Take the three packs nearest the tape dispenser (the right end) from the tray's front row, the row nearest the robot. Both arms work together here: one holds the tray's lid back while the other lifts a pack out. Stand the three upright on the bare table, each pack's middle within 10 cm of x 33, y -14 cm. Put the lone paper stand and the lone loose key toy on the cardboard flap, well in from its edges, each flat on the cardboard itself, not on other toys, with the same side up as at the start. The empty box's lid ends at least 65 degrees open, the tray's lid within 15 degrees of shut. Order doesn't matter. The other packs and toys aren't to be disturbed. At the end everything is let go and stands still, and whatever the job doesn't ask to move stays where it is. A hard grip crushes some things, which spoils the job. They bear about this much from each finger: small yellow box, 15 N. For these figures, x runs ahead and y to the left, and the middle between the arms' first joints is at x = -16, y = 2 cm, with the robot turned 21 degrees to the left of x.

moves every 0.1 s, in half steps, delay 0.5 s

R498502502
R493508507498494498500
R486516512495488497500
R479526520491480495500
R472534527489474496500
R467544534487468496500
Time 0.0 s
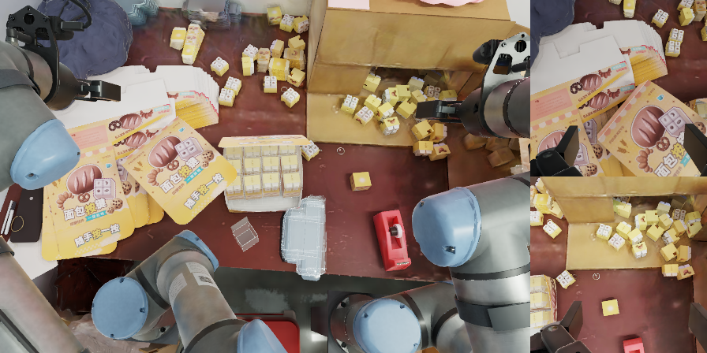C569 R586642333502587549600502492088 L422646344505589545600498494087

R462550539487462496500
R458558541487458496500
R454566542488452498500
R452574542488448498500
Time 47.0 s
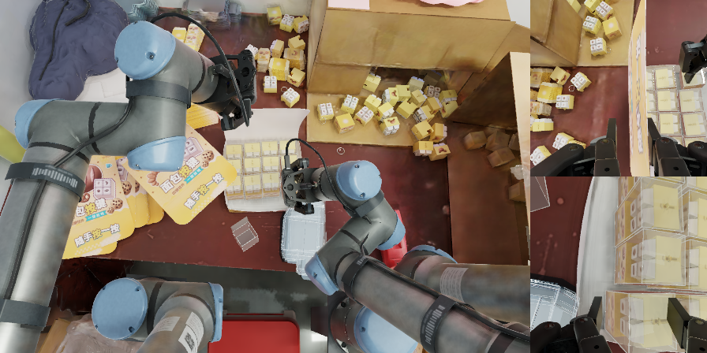C569 R520726326463589525489469594057 L495663350541587529506529404026

hold
hold
hold
R499496508496500501500 L500500500498500500474
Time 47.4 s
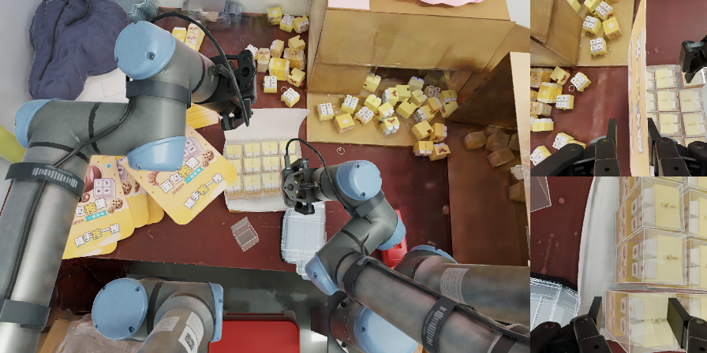C569 R520726326463590525488469594057 L495663350541587529506529404026

R500492512492500499500 L500500500498500500474
R501492516490500500500 L500500500498500500475
R502496510494500499500 L498500500500500500491
R505496507483500497500
R507494503471500495500
R505494503475500498500
R504496501475500498500
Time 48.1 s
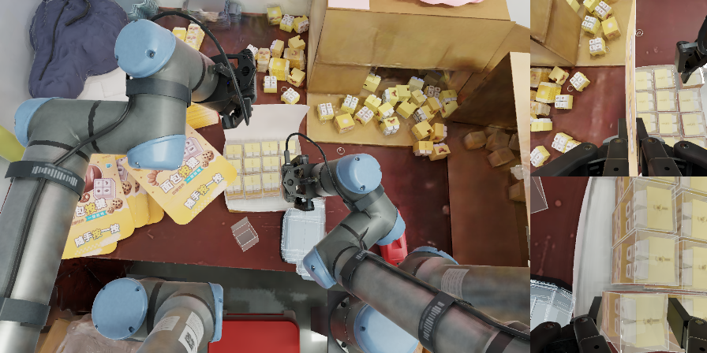C569 R520724327463590522489472595057 L495663350540587528506528404005

R506498501473500496500
R505496503475500496500
R502504500489500498500
R502508498
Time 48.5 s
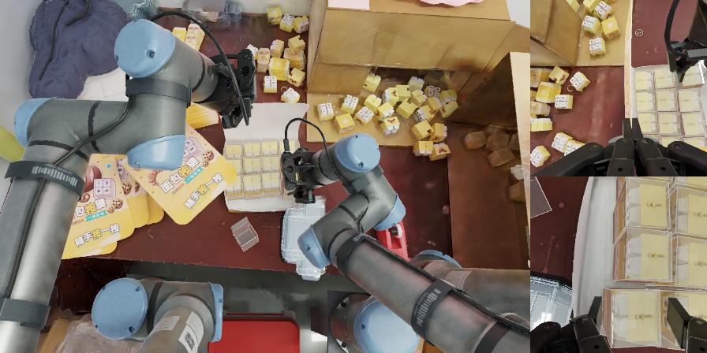C569 R520723329464592513488481598057 L494663350540587528506528404001

R502510500
R502512498
R502510498498500500500
R502510498
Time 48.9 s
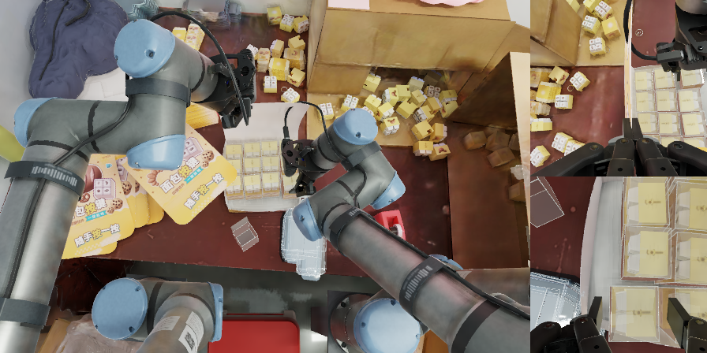C569 R521723329466594498488498599057 L494663350541587528506528404001

R502506498
R502506498
R502506498
R502508498
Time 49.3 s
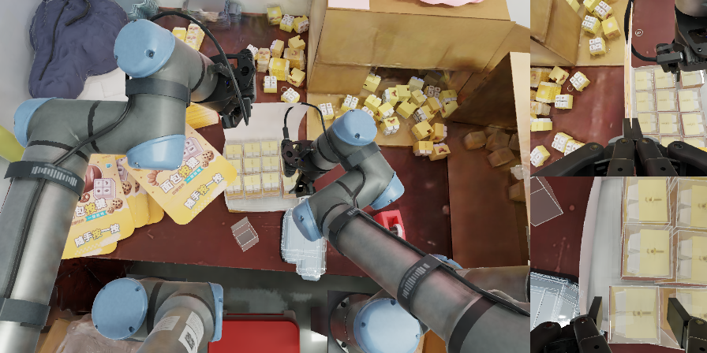C569 R521724329466594498488498599057 L494663350541587528506528404001

R502508498
R502508498
R502508498498500498500
R502510498
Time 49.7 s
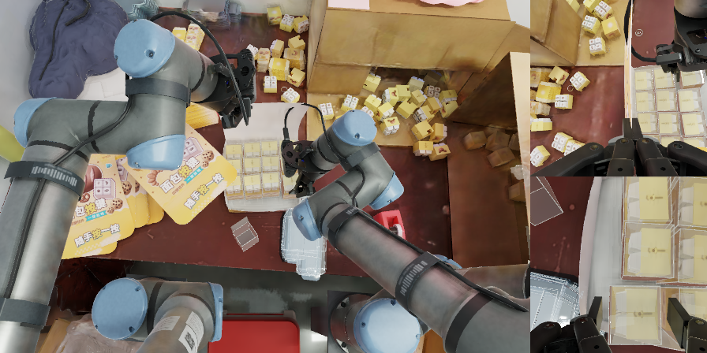C569 R521725329466594497488498599057 L494663350541587528506528404001

R502508498
R502506498
R502506498
R502506498
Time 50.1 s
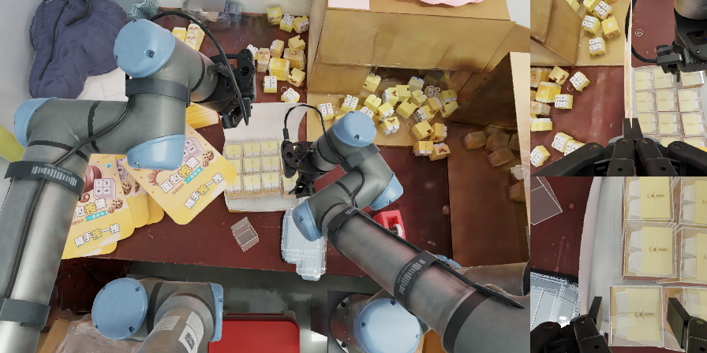C569 R521726329466594497488498599057 L494663350540587528506528404001

R502504498
hold
hold
hold
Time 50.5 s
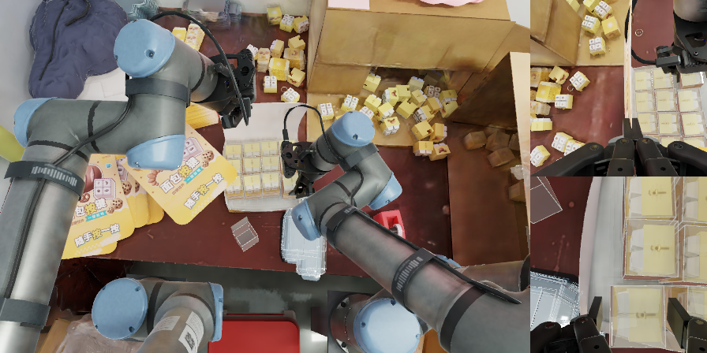C569 R521727329466594497488499599057 L494663350540587528506528404001

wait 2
R500500500498500500460
R500500500498500500460
R498500500500500500460
R498500502500500500460
R498500502500500500460
R500500500500500500460
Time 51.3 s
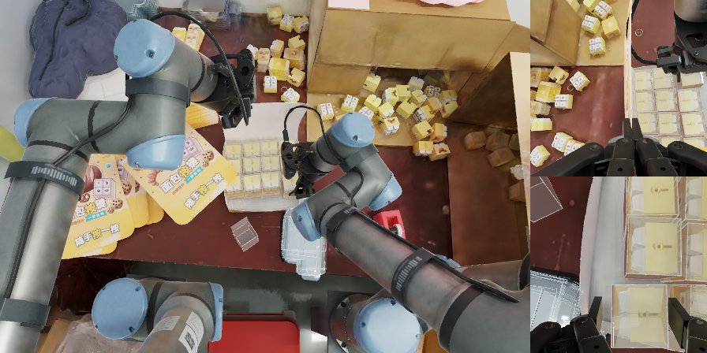C569 R521727329466594497488499599057 L494663350540587528506528404001

hold
hold
hold
hold
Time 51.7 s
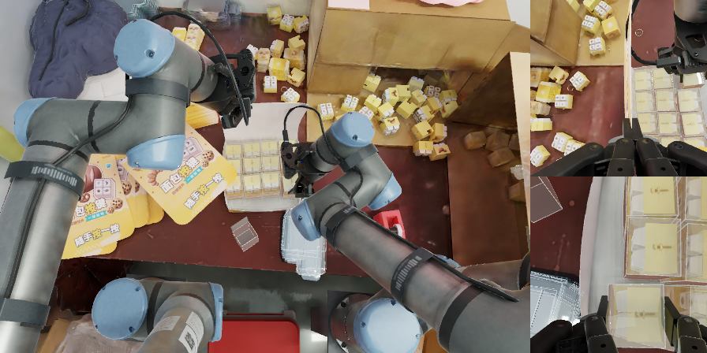C569 R521727329466594496488500599045 L494663350540587528506528404001

R500474500
R500446500
R500422502
R500422500
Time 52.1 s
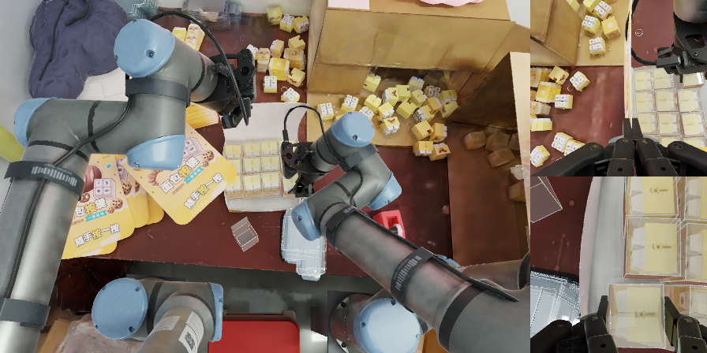C569 R521727329466594496488500599045 L494663350540587528506528404001

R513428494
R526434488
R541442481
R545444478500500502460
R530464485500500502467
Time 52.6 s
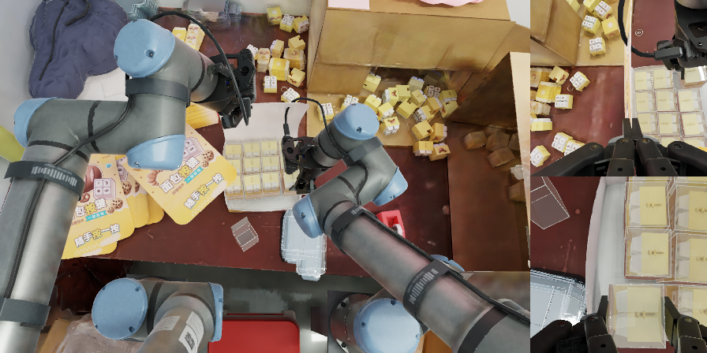C569 R521718329466594496488500599045 L494663350541587528506528404001

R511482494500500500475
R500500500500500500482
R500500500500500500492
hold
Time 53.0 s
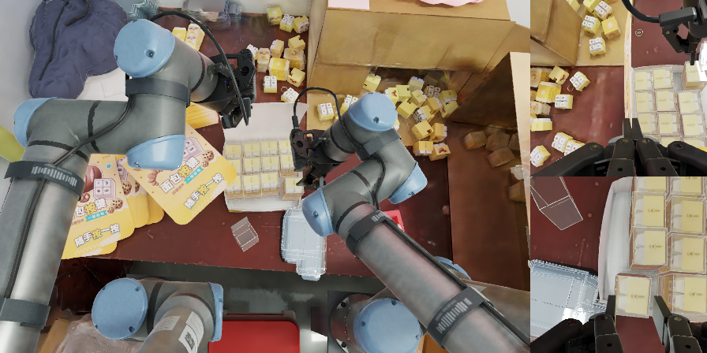C569 R526707326466594496488500599030 L494663350541587528506528404001

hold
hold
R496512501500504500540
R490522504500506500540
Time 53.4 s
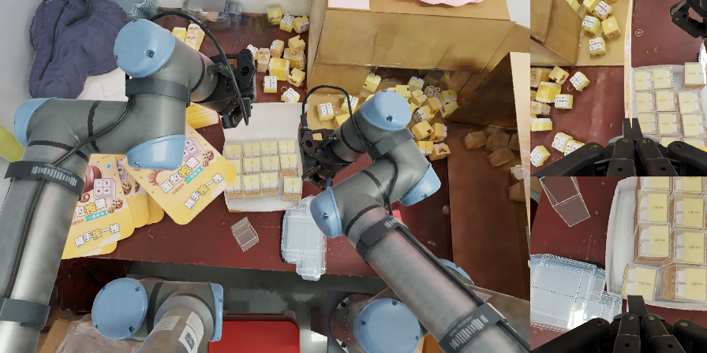C569 R529704325466594496488500599001 L494663350541587528506528404001

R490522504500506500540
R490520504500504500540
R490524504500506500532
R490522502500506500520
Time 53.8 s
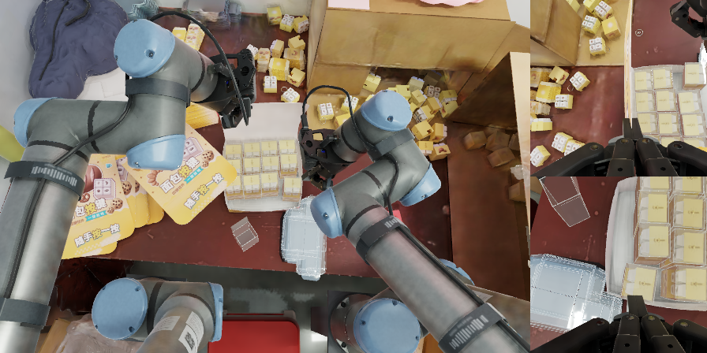C569 R529704325466594496488500599001 L494663350541587528506528404001

R490522502500506500508
R490524504500506500500
R490522504
R490522504500506500500
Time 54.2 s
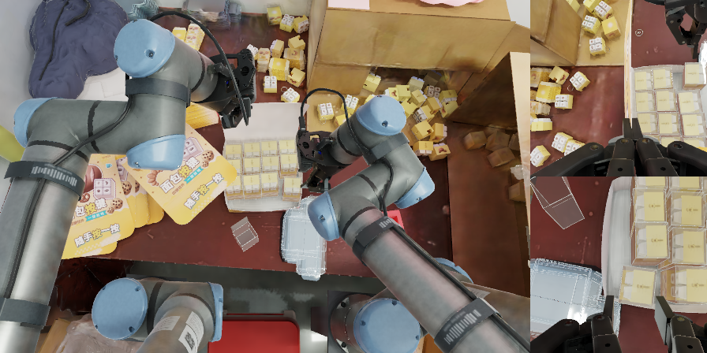C569 R527707325465594497492500600043 L494663350541587528506528404001

R488522502500506500500
R492520501
R492520503498504500500
R490524504498506500500
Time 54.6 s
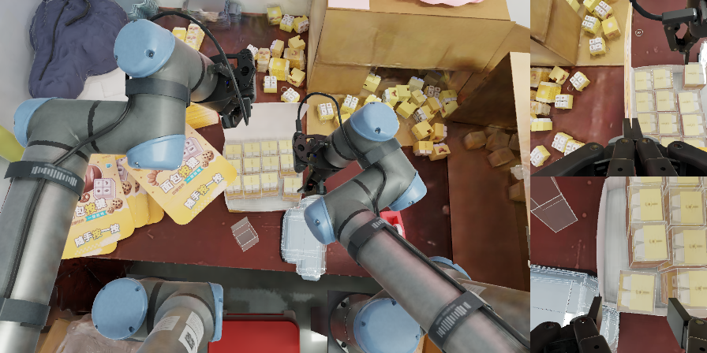C569 R526711326465594499495500600057 L494663350541587528506528404001

R490522504500506500500
R492520501500504498500
R494520501500504500500
R494522501
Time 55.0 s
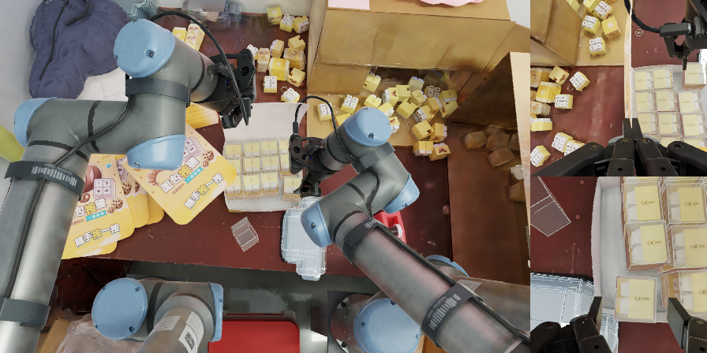C569 R524715327465594500499500600057 L494663350541587528506528404001

R498520500
R498518500
R498516498
R498516498
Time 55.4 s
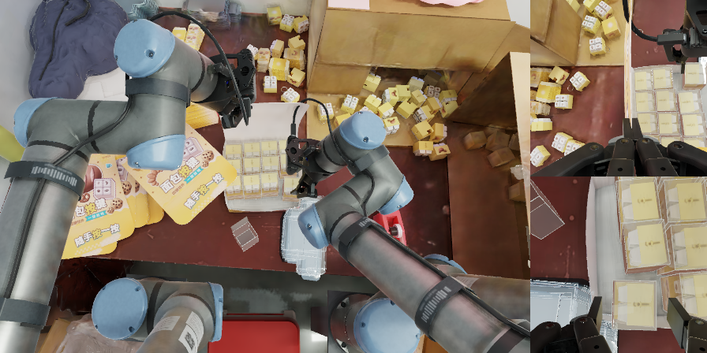C569 R523718327466594501502500600057 L494663350541587528506528404001

R500514498
R500516500
R500512500
R500512500
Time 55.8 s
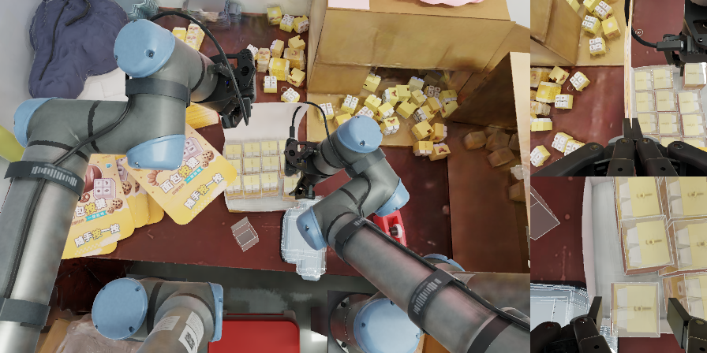C569 R522722327465594501504500600057 L494663350541587528506528404001

R500510500
R500510500
R500508500
R500508500
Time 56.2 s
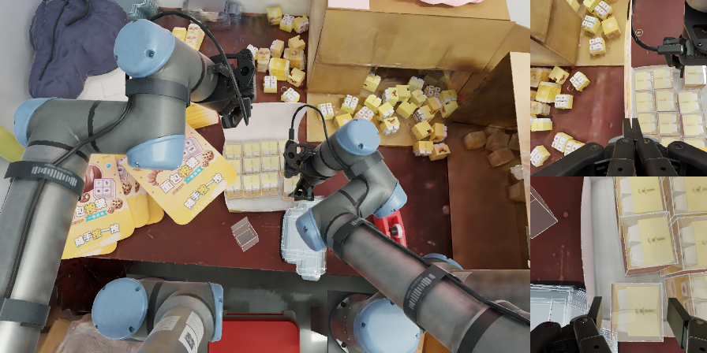C569 R522725327465594501504500600057 L494663350541587528506528404001

R500508500
R500506500
R500506498
R500506500
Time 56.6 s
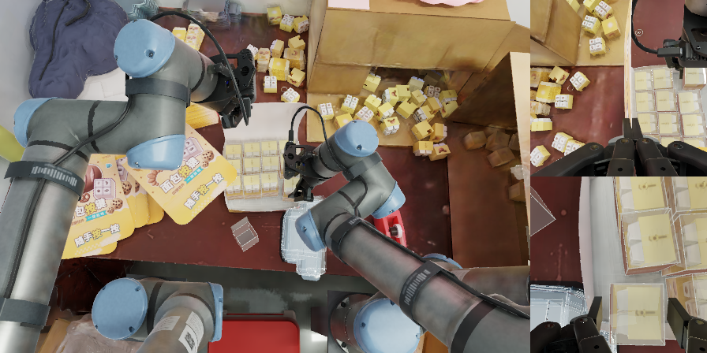C569 R522727327465594501504500600057 L494663350541587528506528404001

R500508500
R500506500
R502506500
R502506500
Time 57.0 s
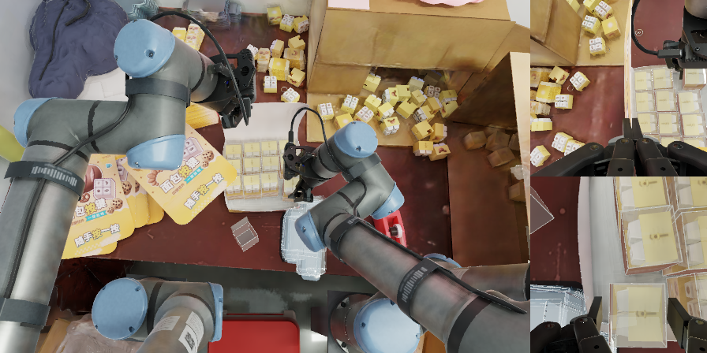C569 R522728327465594501504500600057 L494663350541587528506528404001

R500506500
R500506498
R500506498
R500506498
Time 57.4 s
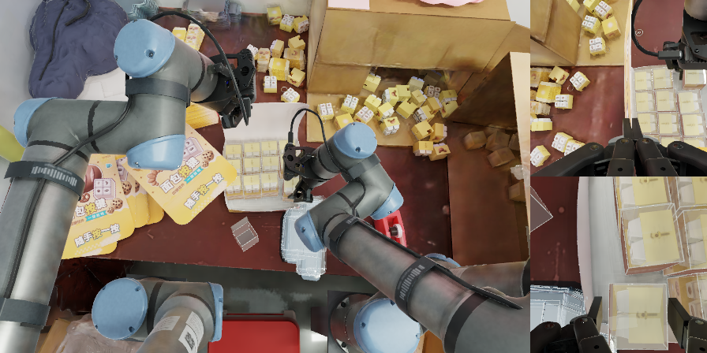C569 R522729327465594501504500600057 L494663350541587528506528404001

hold
hold
hold
hold
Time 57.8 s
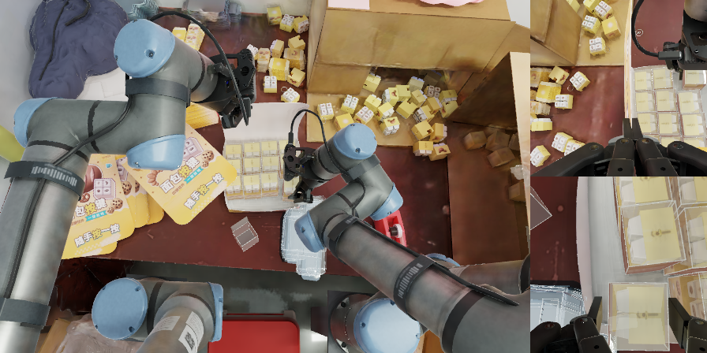C569 R522730327465594501504500600057 L494663350541587528506528404001

R500500500500500500460
R500500500500500500460
R500500500500500500460
R500500500500500500460
R500500500500500500460
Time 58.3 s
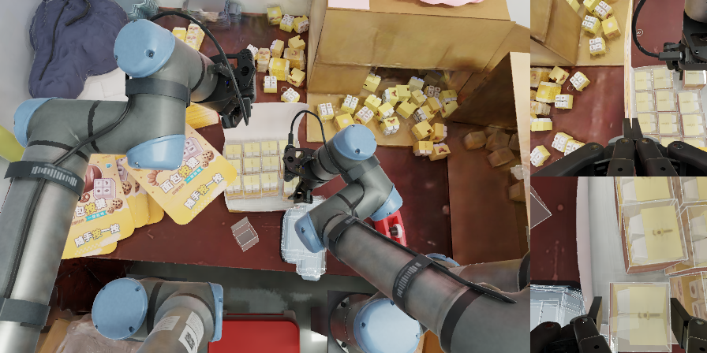C569 R522730327465594501504500600057 L494663350540587528506528404001

R500500500500500500460
hold
hold
hold
